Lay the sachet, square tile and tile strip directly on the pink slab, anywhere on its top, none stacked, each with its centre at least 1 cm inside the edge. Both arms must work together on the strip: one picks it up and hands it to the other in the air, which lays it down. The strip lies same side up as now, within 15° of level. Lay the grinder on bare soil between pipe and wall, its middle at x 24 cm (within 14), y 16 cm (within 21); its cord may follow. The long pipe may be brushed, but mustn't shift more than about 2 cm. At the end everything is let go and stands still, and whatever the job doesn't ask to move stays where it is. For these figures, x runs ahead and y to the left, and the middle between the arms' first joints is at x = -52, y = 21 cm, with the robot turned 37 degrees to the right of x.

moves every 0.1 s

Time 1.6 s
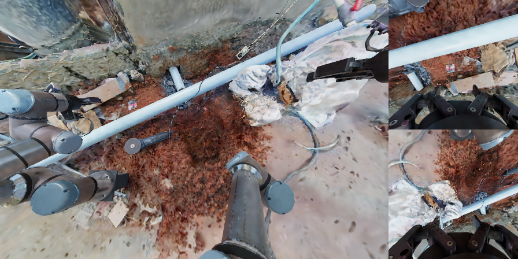C575 R599570307498589546400498501088 L354643328491587549402502479088

L498554512500495499500
L499536508500497500500
L499522505
L499512502
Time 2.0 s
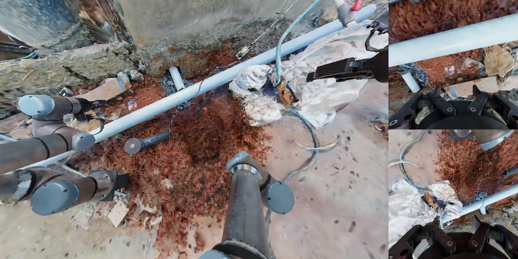C575 R599570307498589546400498501088 L354655331490587549403503476088

L499506501
L500503500
hold
hold
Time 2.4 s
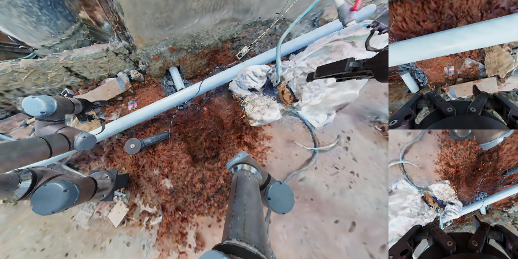C575 R599570307498589546400498501088 L354656331490587549403502475088

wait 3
L501505511
L503512522
L506524542
L508534559
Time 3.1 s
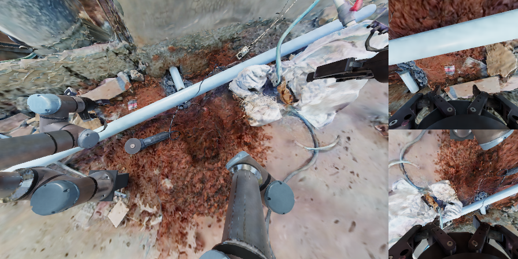C575 R599570307498589546400498501088 L354659335489587549403502475088

L509545571499500500500
L509553578498500500500
L508563577494500500500
L506571574491500500500
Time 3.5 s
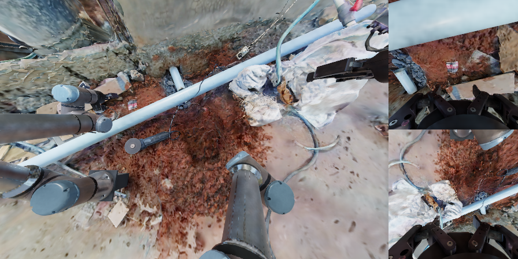C575 R599570307498589546400498501088 L357671353489588547403502475088

L503579567487500500500
L500585560483500500500
L498590552480499500500
L496592546478499500500
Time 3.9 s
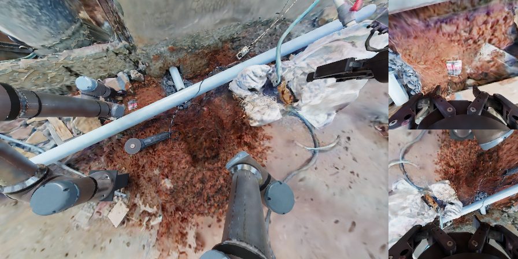C575 R599570307498589546400498501088 L357690368489593535403498475088

L495586539479499500500
L495579534480500500500
L495564526483500499500
L496550520487500499500
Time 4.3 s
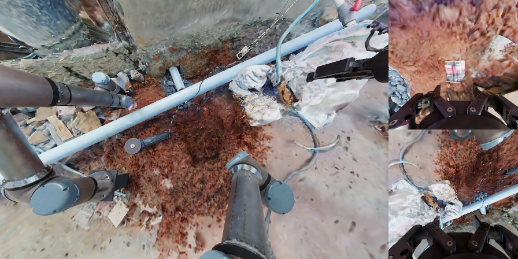C575 R599570307498589546400498501088 L357709377489598519403494475088

L497533513491500500500
L498520508495500500500
L499511504
L499506502
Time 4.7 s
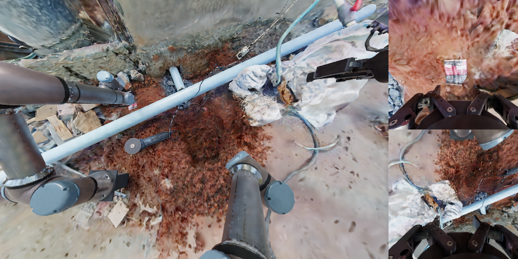C575 R599570307498589546400498501088 L356715379489598514403493476088

L499504501
L499502501
hold
hold
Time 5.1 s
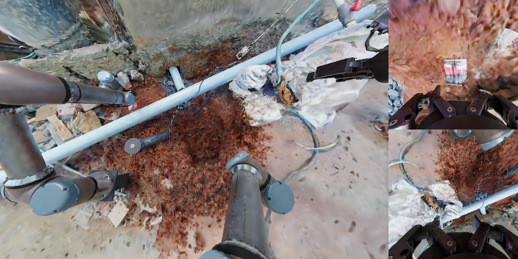C575 R599570307498589546400498501088 L356716379489599513403493476088

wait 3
L499512501499499500500
L498523503498499501500
L497533505498499502500
L496539506498499502500
L496539505
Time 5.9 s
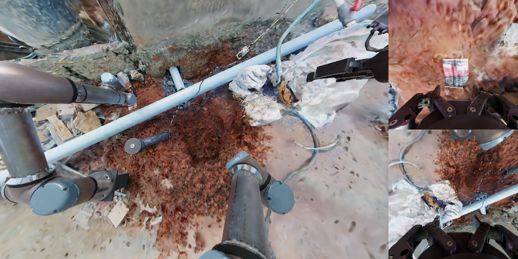C575 R599570307498589546400498501088 L355723380488599512404491475088

L496537505
L496529504
L497522503
L498516502
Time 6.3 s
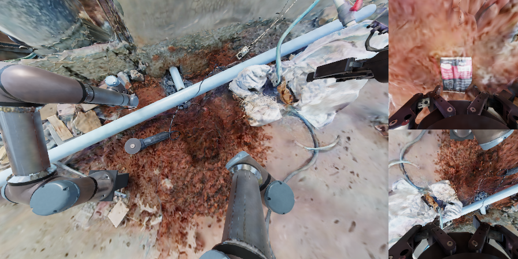C575 R599570307498589546400498501088 L354730381487599511404491475088

L498513502
L499509501
L499505501
L499503501500500500460
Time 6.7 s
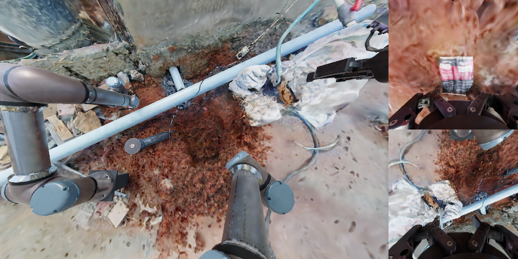C575 R599570307498589546400498501088 L354733381487599511404491475088

L499501501500500500460
L500500501500500500460
hold
L500498497499500500460
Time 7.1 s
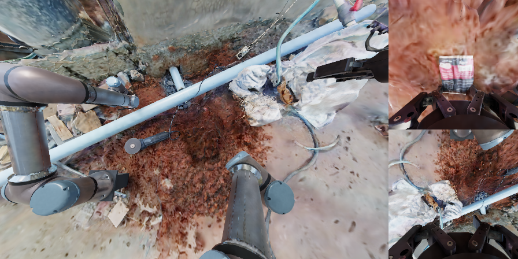C575 R599570307498589546400498501088 L354733382488599512404491475077

L500499497499500500460
L500499497499500500460
L500499498
hold
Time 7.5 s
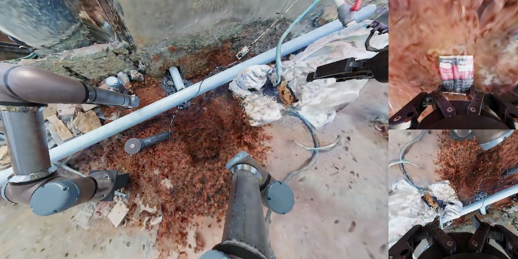C575 R599570307498589546400498501088 L354733382488599511404491475077

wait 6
L501485498
L501471497
L502449497501495502490
L502432498502490503490
L502416498504479507490
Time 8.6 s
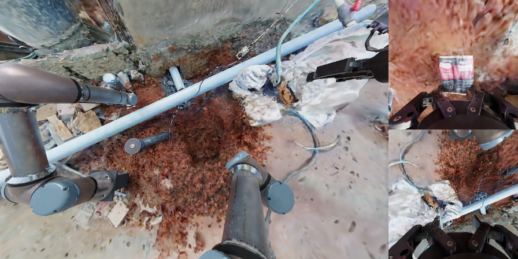C575 R599570307498589546400498501088 L354725381487599510404490473077

L501405498506469510490
L498408502506466511490
L495414506506466512490
L488430518505471510490
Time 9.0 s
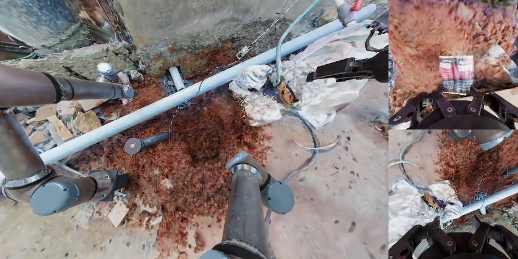C575 R599570307498589546400498501088 L354702381475596509417483447077

L482443529505477508490
L471460547504484506490
L461474562503490504490
L453485574502494502490
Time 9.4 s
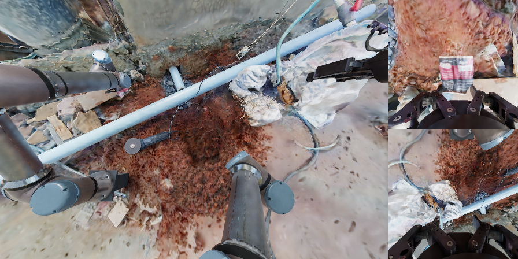C575 R599570307498589546400498501088 L349691389469595508426481435077

L448494580500497501490
L451501575
L455507566
L465513551
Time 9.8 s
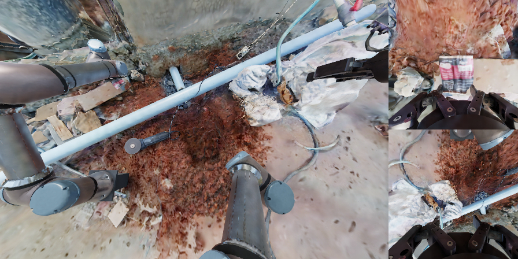C575 R599570307498589546400498501088 L336691410468594508428481433077

L473518538
L483515524
L490511514
L494506507
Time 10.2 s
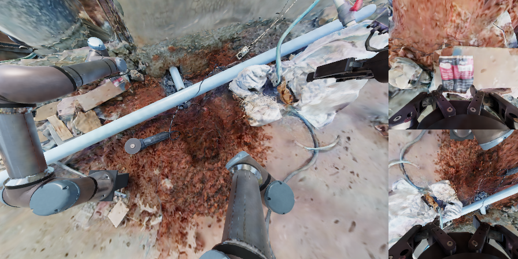C575 R599570307498589546400498501088 L331694417468594508428481433077

L497503503
hold
hold
hold
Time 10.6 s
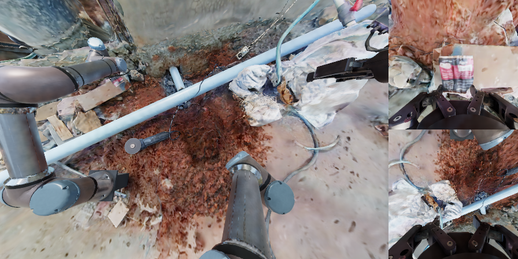C575 R599570307498589546400498501088 L330695418468594508428481433077

L501499499
L501499499
L501499499
L501498499
L501498500
L501497501
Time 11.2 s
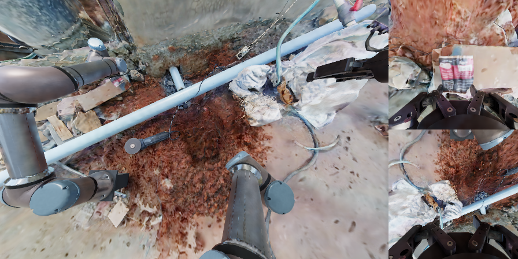C575 R599570307498589546400498501088 L330695417468594507428480433077

L501498501
hold
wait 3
L500509501501501500490
L500517501
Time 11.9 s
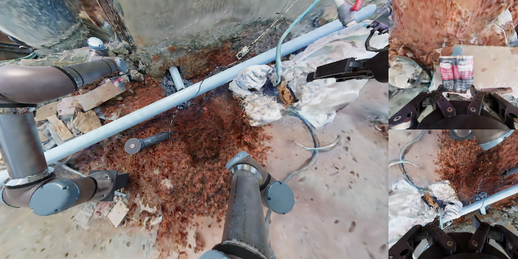C575 R599570307498589546400498501088 L331694418468594508428481433077

L500523501502502500490
L500529500
L500526500
L500522499
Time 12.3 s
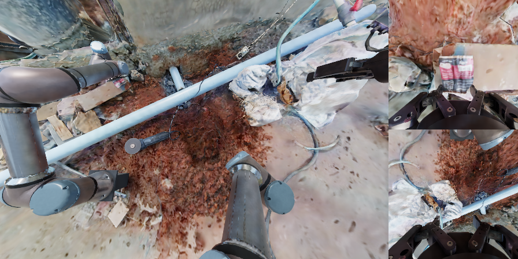C575 R599570307498589546400498501088 L331699418468594510427482434077

L500519499
L500516498
L500512498
L500509498
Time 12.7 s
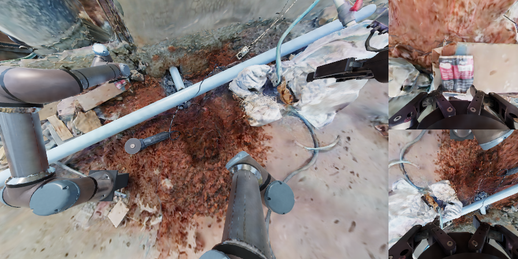C575 R599570307498589546400498501088 L331703418468594510427482434077

L500507498500501500514
L500505498500501500511
L500504498500501500511
L500503499499500500511
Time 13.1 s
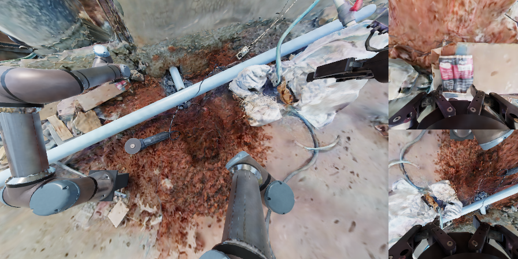C575 R599570307498589546400498501088 L331704418468594511427482434083

L500501500499500500509
L500500500
hold
L500498501
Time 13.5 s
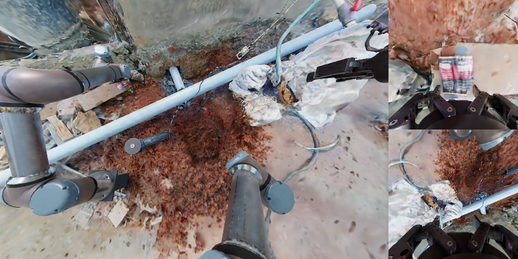C575 R599570307498589546400498501088 L331704418468594510427482435087

hold
hold
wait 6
L500485499
L501470498
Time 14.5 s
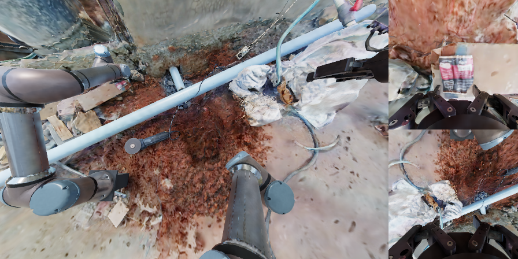C575 R599570307498589546400498501088 L331703418468594510427482434087

L506441491
L510416484501499500500
L521401470
L529392458
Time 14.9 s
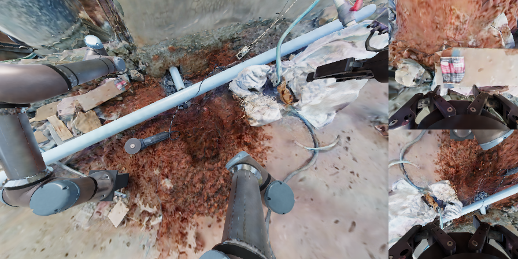C575 R599570307498589546400498501088 L333686415468594510427482434087

L543393448500503500500
L555396441500506500500
L570405438499513499500
L581414437498518498500
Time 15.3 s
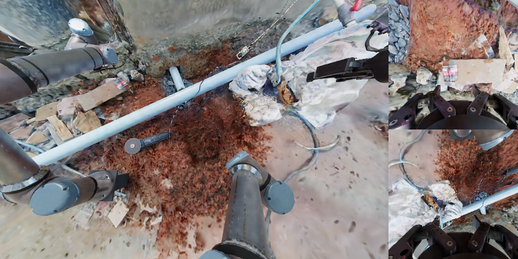C575 R599570307498589546400498501088 L346661402469594512424483437087

L591425435497523497500
L597434433496527496500
L602443429496531496500
L604450426495534495500
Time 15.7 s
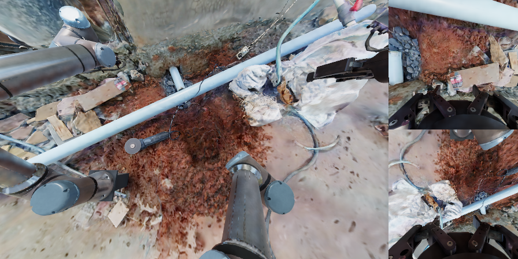C575 R599570307498589546400498501088 L369644386474595515412484456087

L605458422495536495500
L604464419494538495500
L602470414494539495500
L601475410493541496500
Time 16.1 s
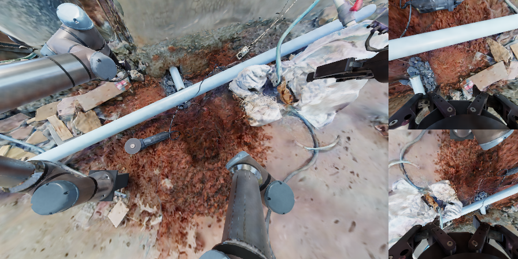C575 R599570307498589546400498501088 L394634367484597518402486485087

L597480405493542496500
L595485401492544496500
L590490396492545496500
L586495393492546496500
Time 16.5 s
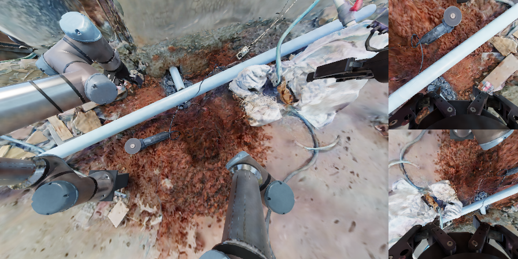C575 R599570307498589546400498501088 L418630344493599516403490522087

L580500388491547497500
L576504385491548497500
L569509381490548498500
L564513379490549499500
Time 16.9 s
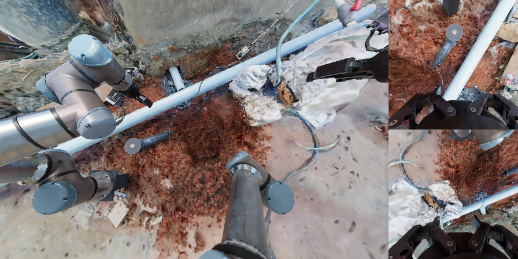C575 R599570307498589546400498501088 L437631317501600509419496558087

L557519376489549500500
L551523375489549501500
L544529373489549503500
L537534372488549504500
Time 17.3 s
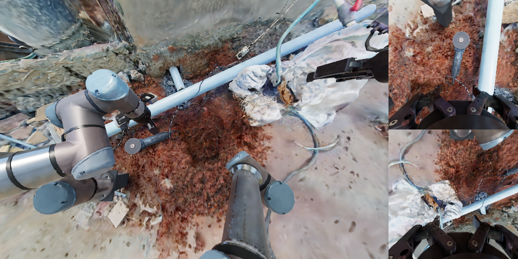C575 R599570307498589546400498501088 L449635291503600501445501583087

L529537371489549505500
L523539370489549506500
L515539370489549506500
L509539369490549506500
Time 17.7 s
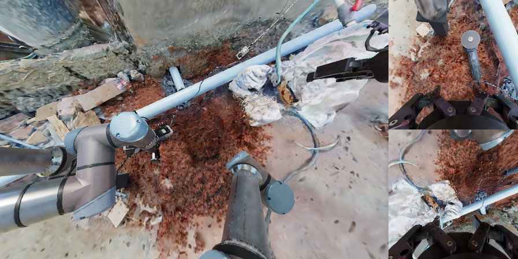C575 R599570307498589546400498501088 L457645256496599490487509599087

L500538369490550505500
L493537368490551505500
L483537369491552505500
L476536370491553505500
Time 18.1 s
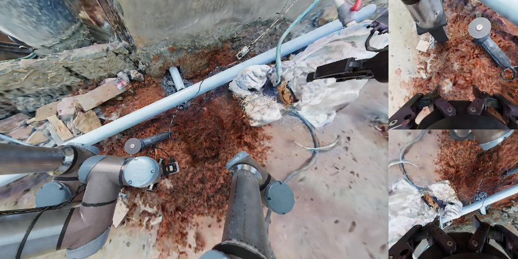C575 R599570307498589546400498501088 L457654224487598486529517594087

L466535372491554504500
L458534375491554504500
L448534378491554504500
L441533382492554505500
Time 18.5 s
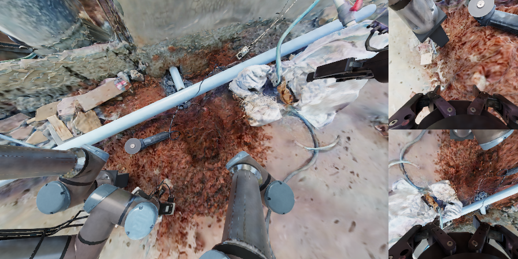C575 R599570307498589546400498501088 L448662193477596487566525571087

L431533387492555505500
L424533392493555505500
L416534400493554505500
L411534408494553505500
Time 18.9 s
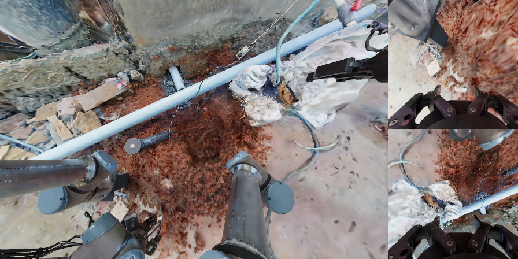C575 R599570307498589546400498501088 L431670166469595493589532533087

L414531423495548505500
L419528436496543505500
L434523453497533504500
L447518466498526504500
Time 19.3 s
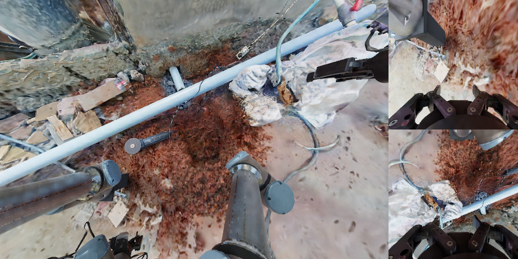C575 R599570307498589546400498501088 L412677149464593502593536498087

L464512479499517502500
L478508488500510502500
L488504494500505501500
L494502498
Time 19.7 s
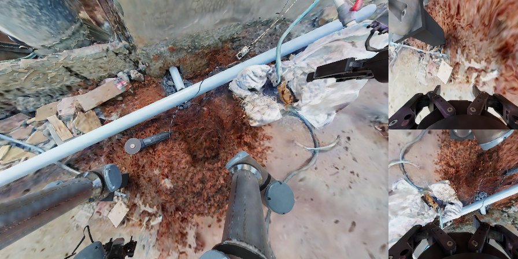C575 R599570307498589546400498501088 L406679146463593505592537488087

L497501499
hold
hold
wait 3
L495504502498507502500
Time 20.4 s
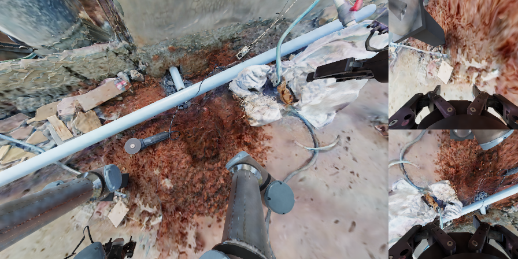C575 R599570307498589546400498501088 L405680145463593506592538487087

L489507504496513503500
L477515508493527507489
L467521512490539510489
L456529516486552514479
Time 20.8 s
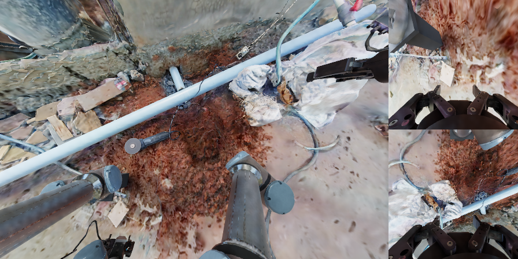C575 R599570307498589546400498501088 L400683147460591509585541468083

L448534520484561516479
L443537522482567518479
L440539523481570519481
L439540524480572520479
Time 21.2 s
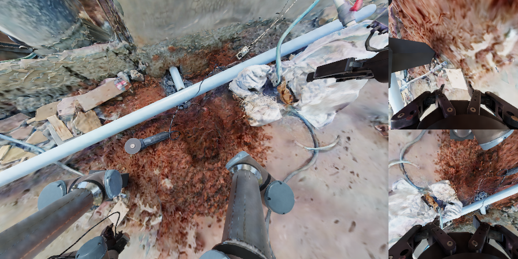C575 R599570307498589546400498501088 L387692152454587520549543424062

L438540524480573521481
L438540524480573521480
L439540524481573520481
L440544527482567519482
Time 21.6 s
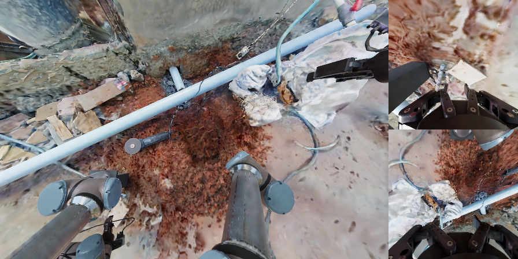C575 R599570307498589546400498501088 L372701157456583533488531406043

L441549529483562517483
L448552531488546513491
L454553532492532509492
L465546528495518505500
